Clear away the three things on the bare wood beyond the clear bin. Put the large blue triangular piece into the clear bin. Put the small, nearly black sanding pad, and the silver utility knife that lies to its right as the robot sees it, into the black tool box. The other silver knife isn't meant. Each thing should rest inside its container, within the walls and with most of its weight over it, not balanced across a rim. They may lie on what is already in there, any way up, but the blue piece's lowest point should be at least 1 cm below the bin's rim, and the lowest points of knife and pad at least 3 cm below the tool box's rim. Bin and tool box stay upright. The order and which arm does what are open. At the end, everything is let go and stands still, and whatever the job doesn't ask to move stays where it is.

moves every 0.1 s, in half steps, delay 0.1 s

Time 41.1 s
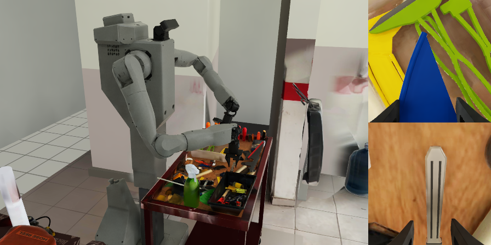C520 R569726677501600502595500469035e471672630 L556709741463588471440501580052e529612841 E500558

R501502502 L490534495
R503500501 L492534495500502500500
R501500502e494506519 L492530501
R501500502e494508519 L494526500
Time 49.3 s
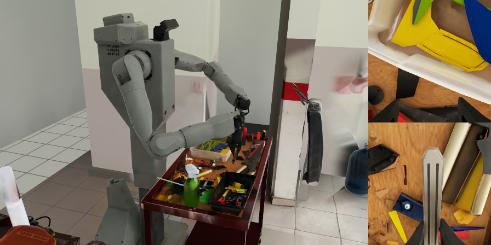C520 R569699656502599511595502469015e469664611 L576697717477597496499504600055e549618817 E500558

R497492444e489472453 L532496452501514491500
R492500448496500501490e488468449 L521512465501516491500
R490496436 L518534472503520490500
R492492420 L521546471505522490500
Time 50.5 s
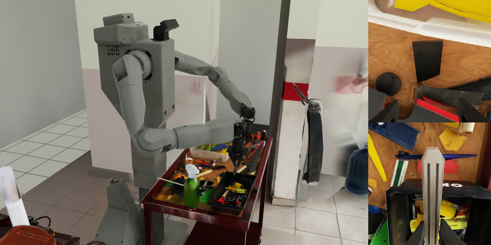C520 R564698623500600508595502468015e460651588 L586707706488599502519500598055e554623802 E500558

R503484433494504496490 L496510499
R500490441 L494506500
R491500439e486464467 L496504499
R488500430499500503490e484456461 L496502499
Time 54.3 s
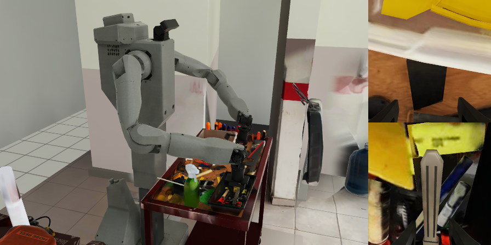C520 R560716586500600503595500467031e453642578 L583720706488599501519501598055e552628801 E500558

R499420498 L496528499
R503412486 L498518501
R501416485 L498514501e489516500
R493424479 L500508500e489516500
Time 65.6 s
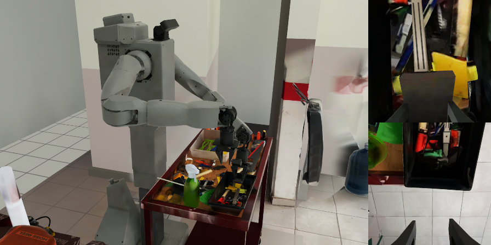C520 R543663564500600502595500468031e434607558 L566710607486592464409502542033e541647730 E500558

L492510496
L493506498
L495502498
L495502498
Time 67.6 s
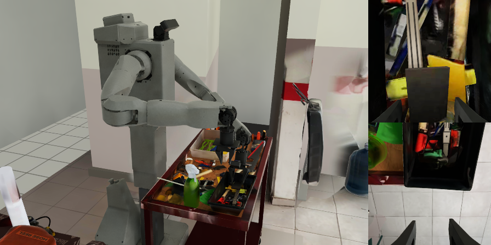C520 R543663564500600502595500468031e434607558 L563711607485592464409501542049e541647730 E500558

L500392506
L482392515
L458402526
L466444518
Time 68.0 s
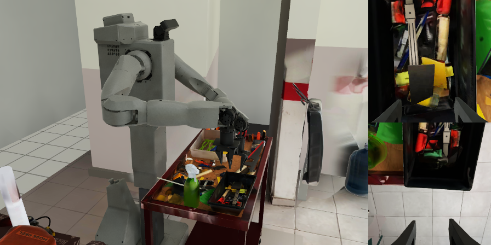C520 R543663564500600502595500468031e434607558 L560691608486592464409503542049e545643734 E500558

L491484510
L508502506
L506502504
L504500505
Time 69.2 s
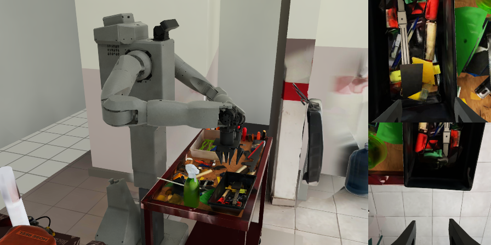C520 R543663564500600502595500468031e434607558 L557686610486592464410503543049e547642737 E500558

hold
hold
hold
hold
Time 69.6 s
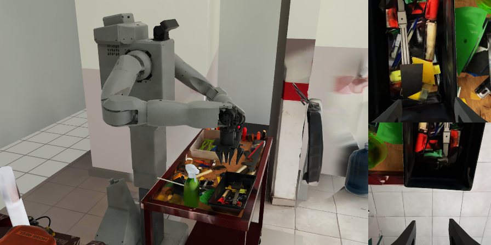C520 R543663564500600502595500468031e434607558 L557686610486592464410503542049e547642737 E500558

hold
hold
hold
hold
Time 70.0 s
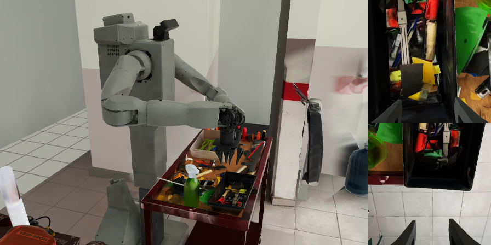C520 R543663564500600502595500468031e434607558 L557686610486592464410503542049e547642737 E500558

done
